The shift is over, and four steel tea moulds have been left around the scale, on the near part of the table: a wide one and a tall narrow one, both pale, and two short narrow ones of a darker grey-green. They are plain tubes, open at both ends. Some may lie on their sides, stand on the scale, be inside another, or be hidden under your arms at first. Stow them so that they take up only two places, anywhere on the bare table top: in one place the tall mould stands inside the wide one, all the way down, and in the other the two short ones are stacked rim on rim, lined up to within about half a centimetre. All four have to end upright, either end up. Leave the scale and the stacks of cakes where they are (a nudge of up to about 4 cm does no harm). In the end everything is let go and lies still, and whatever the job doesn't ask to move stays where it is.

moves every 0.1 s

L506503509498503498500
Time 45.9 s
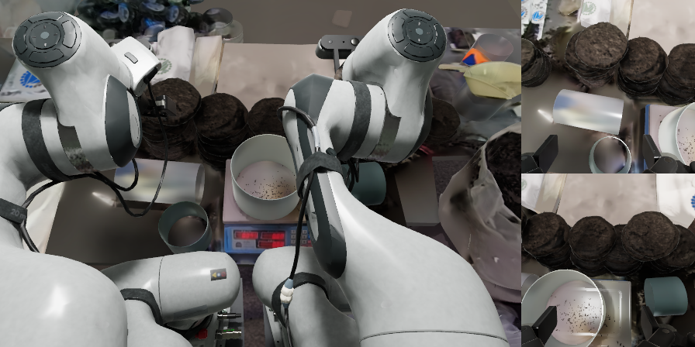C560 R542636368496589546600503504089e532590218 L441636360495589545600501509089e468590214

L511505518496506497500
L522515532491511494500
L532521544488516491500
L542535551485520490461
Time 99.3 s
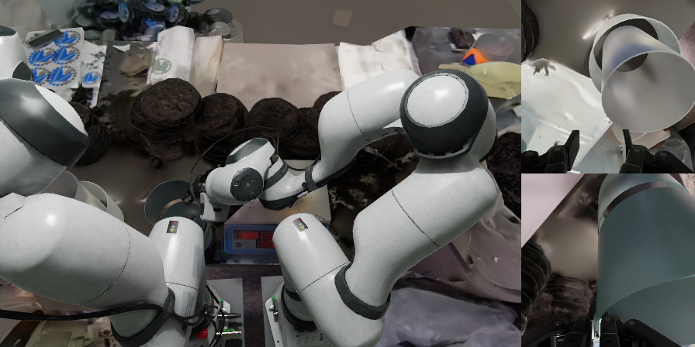C560 R454712357452579538433495426007e575593324 L346685365470593477552495415049e428573291

R501510500
R501512501
R499511502
R498509503
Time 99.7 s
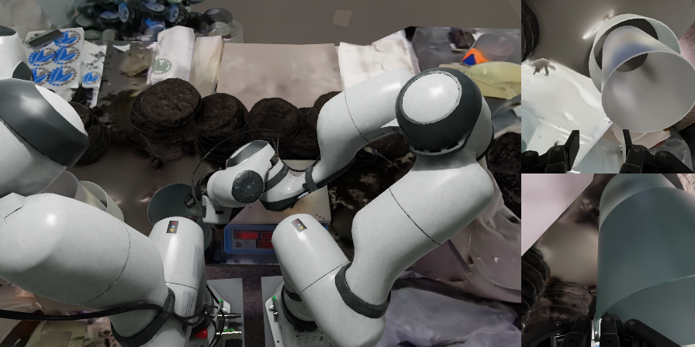C560 R455715356453580537434496425007e575594326 L346685365470593477552495415049e428573291

R497507504
R496506504
R496505504500502502492
R495504504500503503492
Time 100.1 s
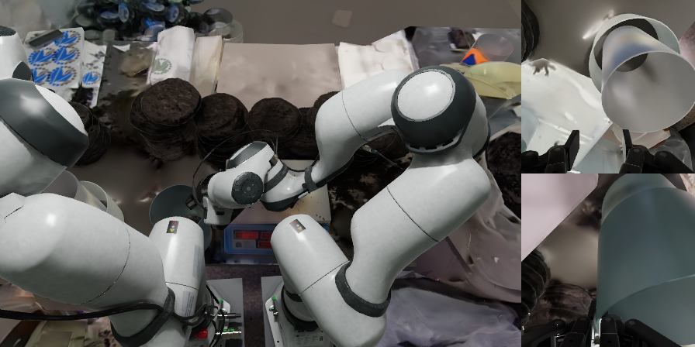C560 R456717357454581537434497425007e574594327 L346685365470593477552495415049e428573291

R495502503500503503492e501508507
R494501503499503503492e501507506
R494501503499502503492
R495500503499502502492
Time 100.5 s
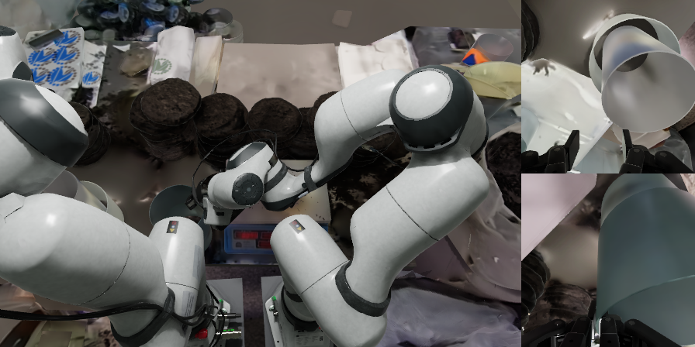C560 R455718357454580537434497425007e573595328 L346685365470593477552495415049e428573291

R495500503500502502492
R496500502
R496500501
R497500501
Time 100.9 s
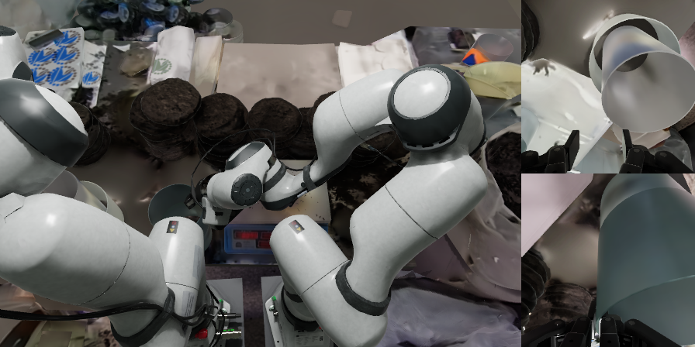C560 R454718357453580538433496426007e573595328 L346685365470593477552495415049e428573291

hold
hold
hold
hold
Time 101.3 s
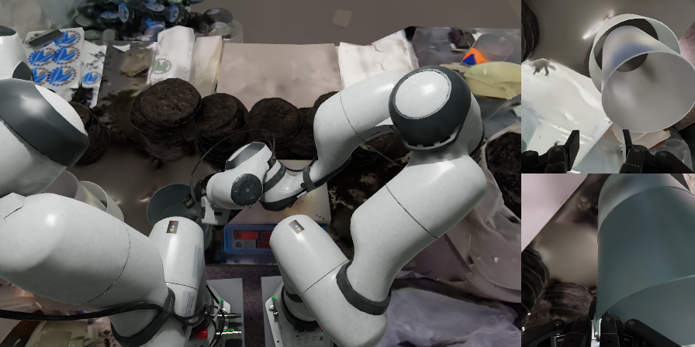C560 R454718358453579538432495426007e574597329 L346685365470593477552495415049e428573291

hold
hold
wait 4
R502500500500500500540
R502499500500500500540
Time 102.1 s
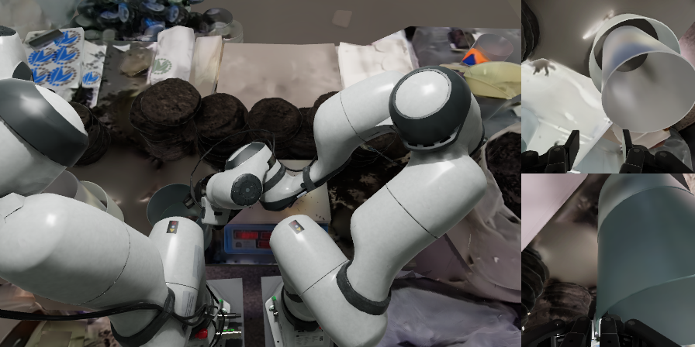C560 R454718358453579538433495426014e574597329 L346685365470593477552495415049e428573291

R502499500500500500540
R502500499500500500528
R505493497499500499515
R508484495
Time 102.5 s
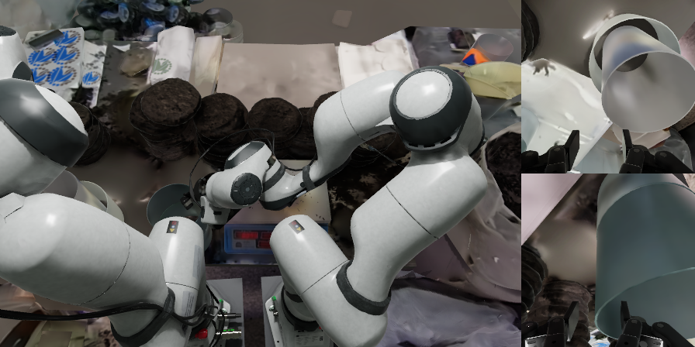C560 R453716358451579538433494426049e575596328 L346685365470593477552495415049e428573291

R511471494
R517464491499501497500
R521463489499501495500
R523467487499502493500e475441434
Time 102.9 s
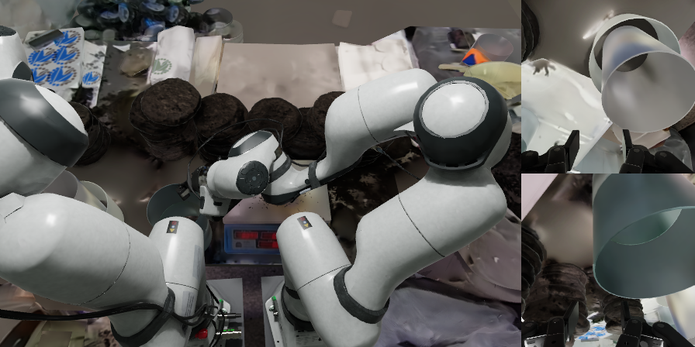C560 R452703358447575538434491425049e578591320 L346685365470593477552495415049e428573291

R521477487498502492500e467445440
R518486488498502491500
R515497489497501491500
R512503491497501492500
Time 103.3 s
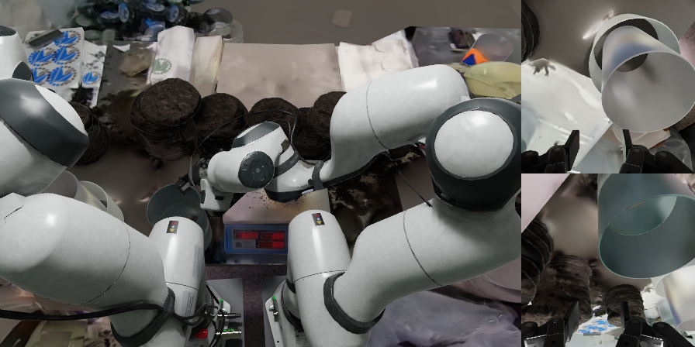C560 R455691357448576540434494425049e573579303 L346685365470593477552495415049e428573291

R509509491497501494500
R508512492496501495500
R506513491496501496500e485491496
R506513492496501496500
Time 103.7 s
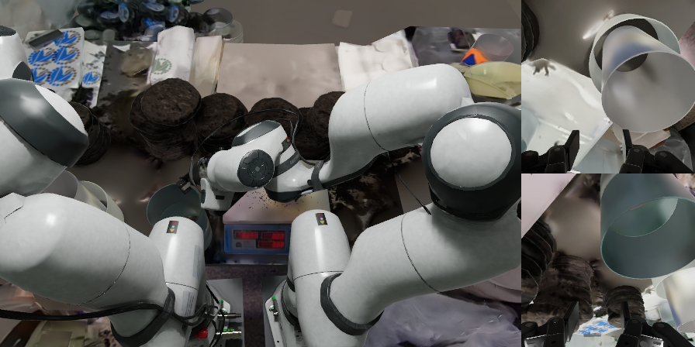C560 R455690357449576540434495425049e571576300 L346685365470593477552495415049e428573291

R506513492496502496500
R506513493496502496500
R505512493497501496500
R503509496498501497500
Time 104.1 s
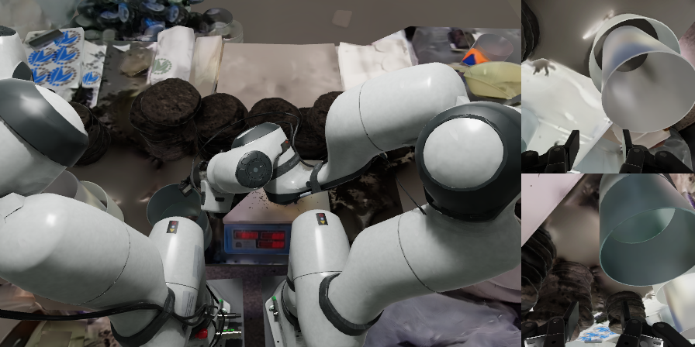C560 R457693355452579538433495426049e569575300 L346685365470593477552495415049e428573291

R502505498
hold
hold
R499497501
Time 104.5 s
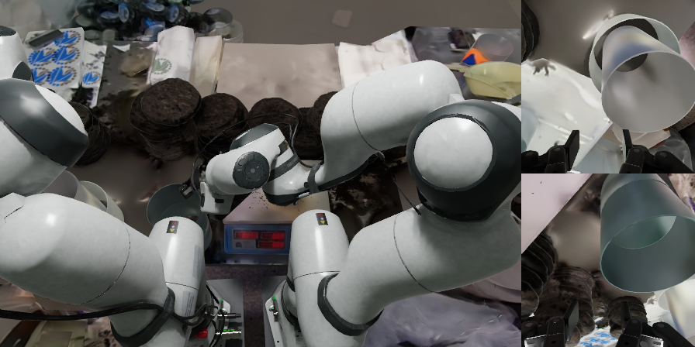C560 R457694355453580538433496426049e567574299 L346685365470593477552495415049e428573291

R499497501
R499497501
R498497501
R498497501
R498497501
R498497501
R498497501
R498497501
R498497501
R499498501
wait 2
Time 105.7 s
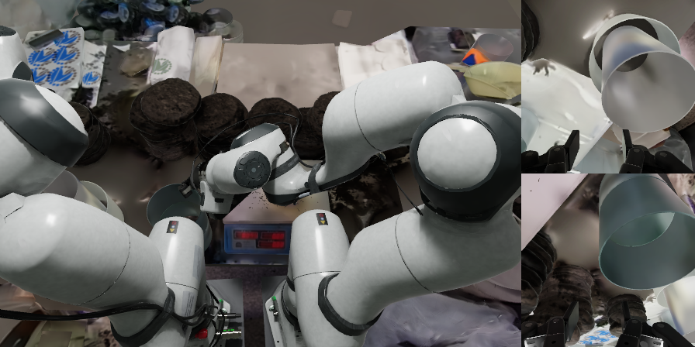C560 R457693355453579538432495426049e567574299 L346685365470593477552495415049e428573291

hold
hold
hold
hold
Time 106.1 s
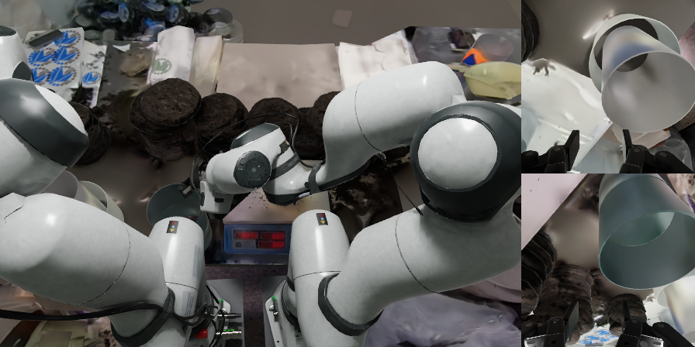C560 R457693355452579538432495426049e567574299 L346685365470593477552495415049e428573291

hold
hold
hold
hold
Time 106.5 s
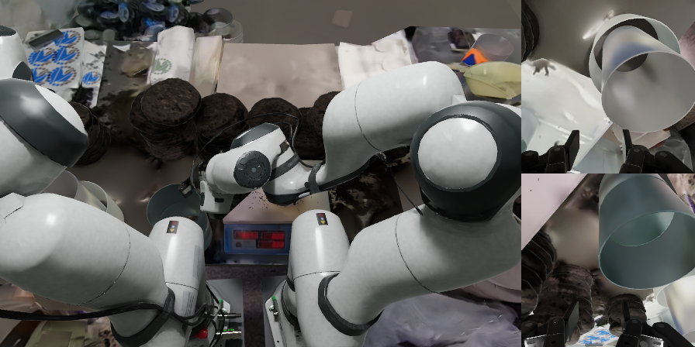C560 R457693355452579538432495426049e567574299 L346685365470593477552495415049e428573291

done
